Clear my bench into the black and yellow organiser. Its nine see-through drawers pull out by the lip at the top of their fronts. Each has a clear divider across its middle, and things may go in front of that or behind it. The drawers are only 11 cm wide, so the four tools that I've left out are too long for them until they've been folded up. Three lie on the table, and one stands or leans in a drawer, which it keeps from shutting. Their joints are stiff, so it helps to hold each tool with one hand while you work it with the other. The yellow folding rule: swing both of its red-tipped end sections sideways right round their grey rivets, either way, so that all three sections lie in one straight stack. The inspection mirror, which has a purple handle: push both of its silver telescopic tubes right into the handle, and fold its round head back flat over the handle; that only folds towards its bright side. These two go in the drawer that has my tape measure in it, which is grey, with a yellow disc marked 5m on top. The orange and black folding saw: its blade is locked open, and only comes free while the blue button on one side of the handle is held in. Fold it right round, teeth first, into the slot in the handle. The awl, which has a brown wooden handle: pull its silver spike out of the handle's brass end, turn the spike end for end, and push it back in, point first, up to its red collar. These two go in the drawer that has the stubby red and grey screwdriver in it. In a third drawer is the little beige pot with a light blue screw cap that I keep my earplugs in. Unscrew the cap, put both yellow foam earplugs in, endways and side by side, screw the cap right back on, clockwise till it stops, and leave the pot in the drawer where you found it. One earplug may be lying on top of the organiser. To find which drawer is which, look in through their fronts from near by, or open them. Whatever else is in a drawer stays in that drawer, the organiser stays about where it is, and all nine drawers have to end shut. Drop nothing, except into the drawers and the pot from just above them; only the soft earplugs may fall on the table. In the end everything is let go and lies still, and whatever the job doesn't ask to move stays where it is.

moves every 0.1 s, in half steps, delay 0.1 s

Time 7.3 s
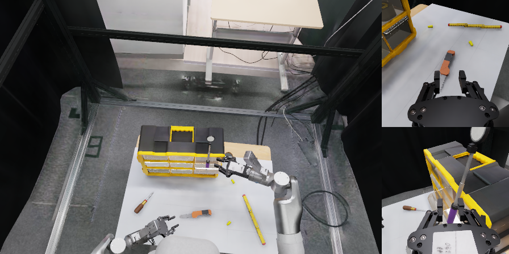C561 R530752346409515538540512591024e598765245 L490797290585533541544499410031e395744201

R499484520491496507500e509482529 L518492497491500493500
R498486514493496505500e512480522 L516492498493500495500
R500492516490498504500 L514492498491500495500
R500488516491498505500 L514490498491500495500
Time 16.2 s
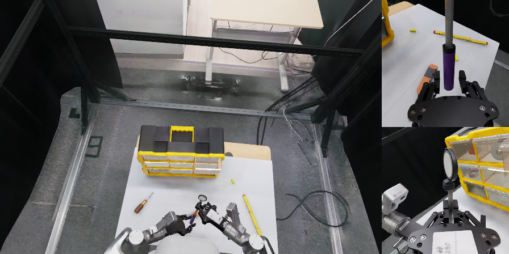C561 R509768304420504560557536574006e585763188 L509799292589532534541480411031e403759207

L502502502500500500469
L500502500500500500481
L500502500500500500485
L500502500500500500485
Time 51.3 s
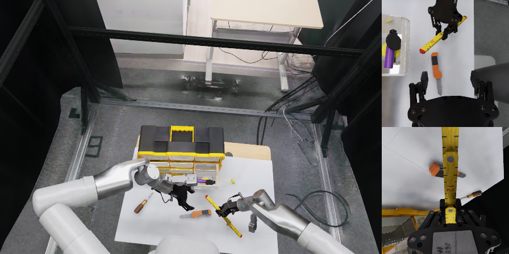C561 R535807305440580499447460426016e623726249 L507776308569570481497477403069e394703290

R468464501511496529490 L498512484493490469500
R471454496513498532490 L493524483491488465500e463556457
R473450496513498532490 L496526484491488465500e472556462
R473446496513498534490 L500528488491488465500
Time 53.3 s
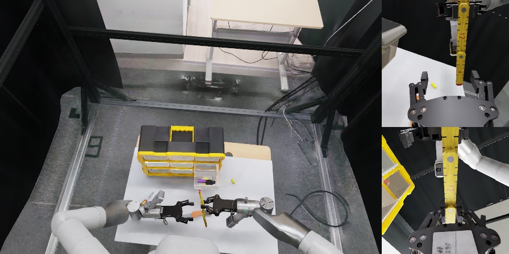C561 R514769304400507507491461408016e623729243 L508792301599487498494463407069e395742280

R494488501503500508490 L502504502499496492500
R492490503503500508490 L502504500497498492500
R494494501
hold
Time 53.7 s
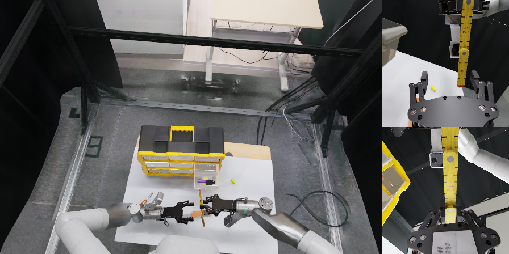C561 R513767304400502506493462408016e623730244 L509793300598483500493462408069e397745280

L501498504
L501498504
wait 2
L518514509
L533532517502502498500
L543540518
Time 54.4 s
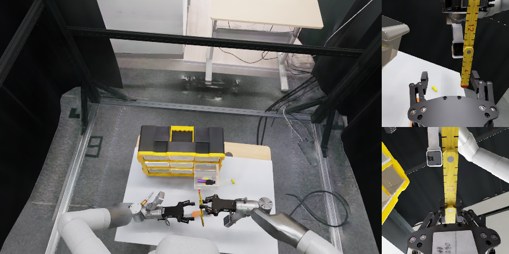C561 R513767304400502506494462408016e623731244 L511796302598482500493462408069e399747280

L544544520
L538524510
L535506503
L533496501
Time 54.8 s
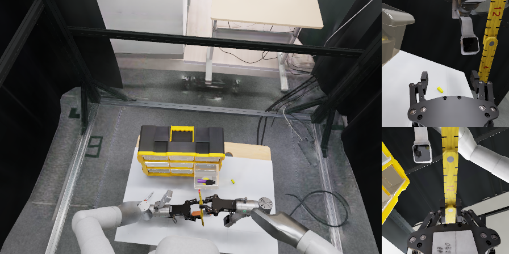C561 R513767304400502506494462408016e623731244 L519802304598481499492462408069e408753283

L533494501
L518490485
L505488469e484500486
L495480456e471494480
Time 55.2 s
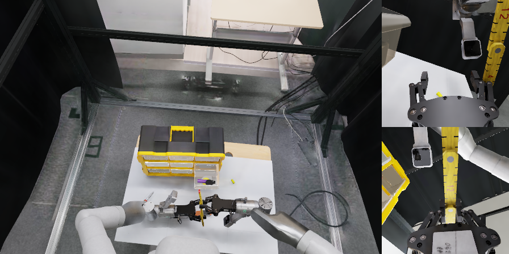C561 R513767304400502506494462408016e623731244 L524800303598481499492463408069e409754284

L493474453
L493460453
L491454457
L488446474
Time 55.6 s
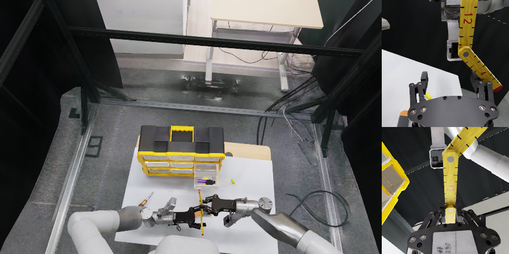C561 R512767304400501506494462408016e623731244 L522795295598481500493462408069e403751281

L488442486
L488442504
L490444514e470472488
L492454524e476480490
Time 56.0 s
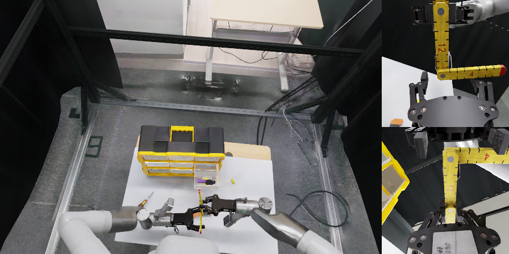C561 R512767304400501506494462408016e623731244 L521786292598481499492462408069e397746280

L492460528
L494472527
L496476529
L499486518502500500460
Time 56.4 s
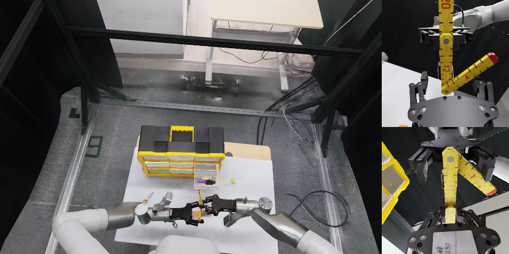C561 R512767304400501506494462408016e623731244 L519779296598481499492462408069e394742279

L499492508502500500460
L499498504500500500460
L499500504500498500460
L499500506500498502472
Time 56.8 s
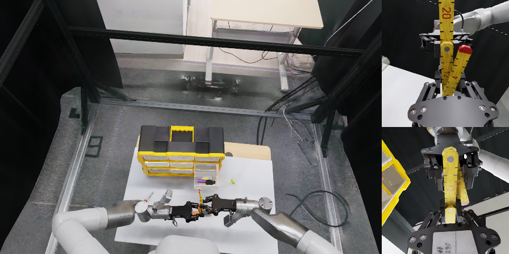C561 R513767304400502506494462408016e623731244 L519777298598481499491462408022e394742279

L498500502500500502485
L498500502500500500485
L498500502500500500485
hold
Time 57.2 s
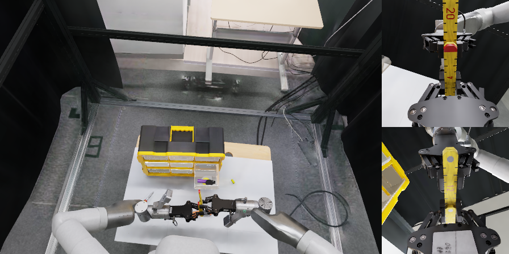C561 R512767304400502506494462408016e623731244 L519777298598481499492462408016e394742279

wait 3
R502500502500500500514
R502500502500500500509
R500500502500500500507
hold
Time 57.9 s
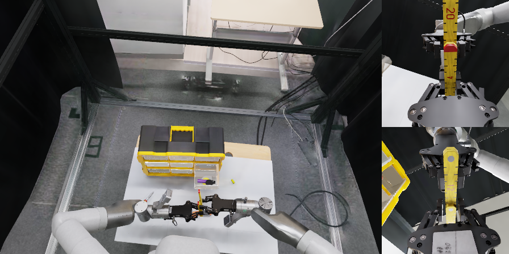C561 R513767304400502506494462408024e623731244 L519777299598481499492462408016e394741279

hold
hold
R518496499500500498540
R536492498502500498540
R529484530501498492535
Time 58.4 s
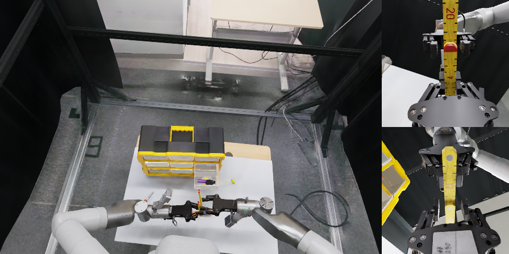C561 R515766304400502506494462408045e623730244 L519777299598481499492462408016e394741279

R509480559500496486515
R496472565502496486506
R493472562502494486500
R494472566502492486500
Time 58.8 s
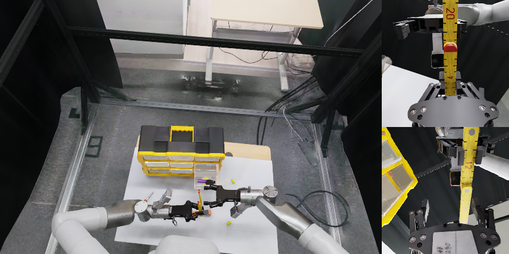C561 R517764312401511504492462408069e623728247 L519777299598481499492462408016e394741279

R494472564502494488500
R467484537501498494500
R441498513
R453496483
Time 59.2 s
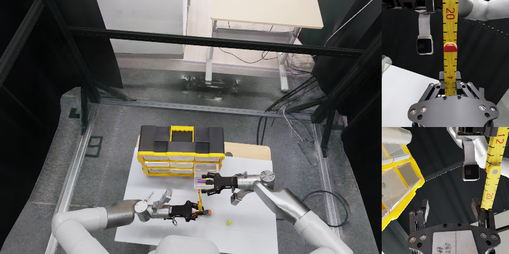C561 R513760324402519501492462408069e619728256 L519777299598481499492462408016e394741279

R476488465
R493486453
R495486444
R498496438
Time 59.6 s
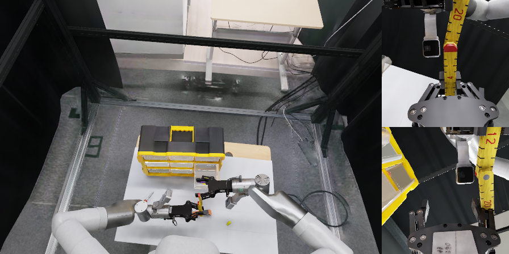C561 R509758317402519501492462408069e620728255 L519777299598481499492462408016e394741279

R500504437
R503522441
R506534444e510506462
R508542458
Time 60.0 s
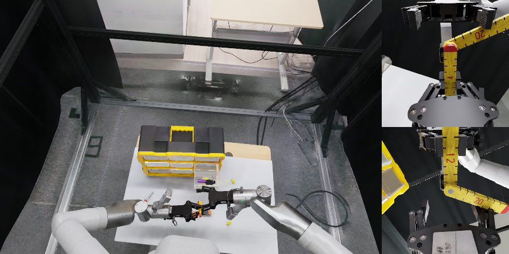C561 R509759306402519500493463407069e623727248 L519777299598481499492462408016e394741279

R506540473
R505534481
R506532487
R505528493
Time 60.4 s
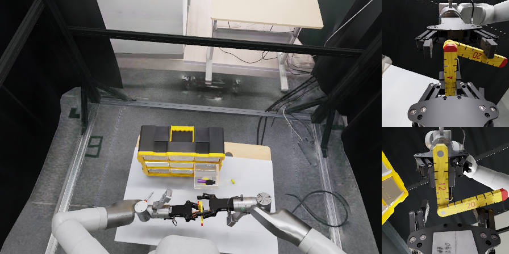C561 R510766302402518500493463408069e624728244 L519777299598481499492462408016e394741279

R505524495
R504518497
R502516498
R502516500
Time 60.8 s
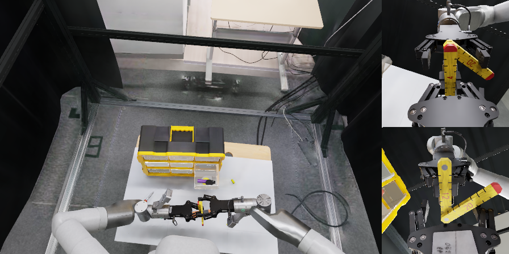C561 R511770301402519500492462408069e623729244 L519777299598481499492462408016e394741279

R502516500
R502518500
R500514500
R500510498500498500460
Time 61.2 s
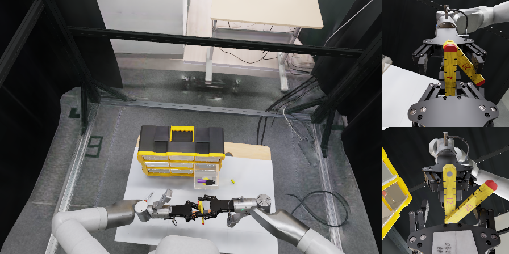C561 R512772302402519500492462408069e623730244 L519777299598481499492462408016e394741279

R499504496500498500460
R500504500500500500460
R501506506500502498460 L502496490
R503506506500504498463 L502496488
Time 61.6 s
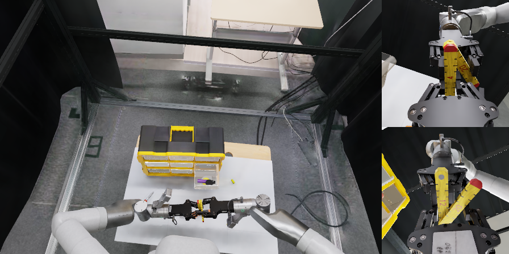C561 R511772301402518498495462408038e623730245 L519778300598482501494462408016e394741279

R503506506500504498463 L502496488
R501506506500502498463 L502496490
R501506508 L502496490
R503506508 L502496490
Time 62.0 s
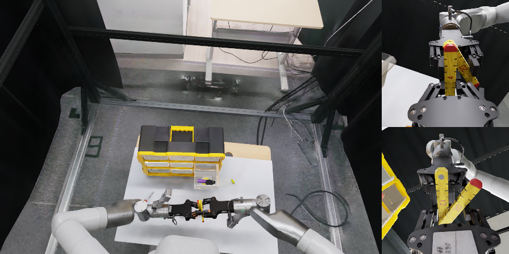C561 R511772301402518499494462408038e623730245 L519778300598482501494462408016e394741279

R503504506 L502494490
R503504506 L502494490
R503504506 L502494488
R503506506 L502494488
R503506506 L502496490
R503506506 L502496490
R503504506 L502494486500502498514
R503506506 L500492484
R503506506 L499502480
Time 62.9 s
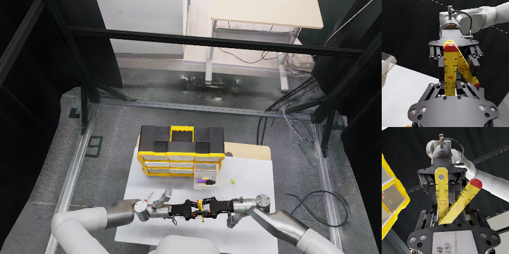C561 R511772300402518498495462408038e623730245 L518778301598482501494462408020e394741279

R504506510 L500512472501504496496
R506508511 L499520470500504498494
R506506511 L497530468
R506502513502506500490 L482532473
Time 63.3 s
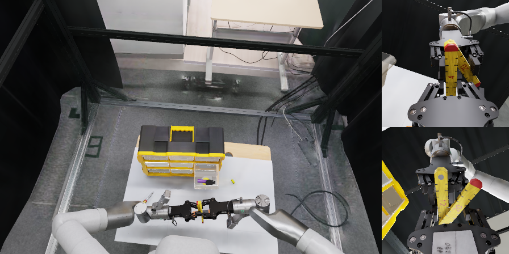C561 R511773299402518497495461408038e623730245 L518778299598480502494463407019e394742278

R504500516504506499490 L472532474
R503502508502502500475 L471522494
R503502504500502500484 L475520498
R503502504500500498484 L479518497
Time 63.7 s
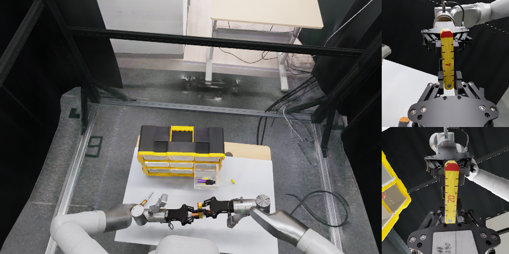C561 R511773301402518499493462408016e623730245 L514782296598480499492463408019e393743277

R501500504500500500484 L482516499
L482514503
L484514502
L484514502
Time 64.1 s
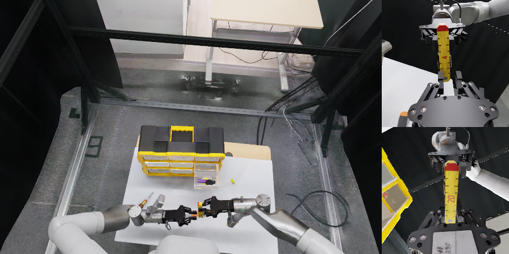C561 R512773302402519500493462408016e623730245 L511783295598480499491463408019e392742276

L486514502
L490512502e496506488
L494510503
L497506505
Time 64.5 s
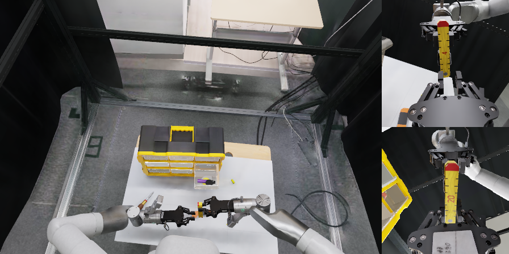C561 R512773302402519500493462408016e623730245 L510784295598480499492462408019e391742275

L497506505
L497506505
L497506505
L496506503
L496506503
L498506502
L498504502
L499504504
L499504504
L498504502
L498504502
L499504504
L499504504
L498504502
L498504502
L498504502
L498504502
L498504502
L498504502
hold
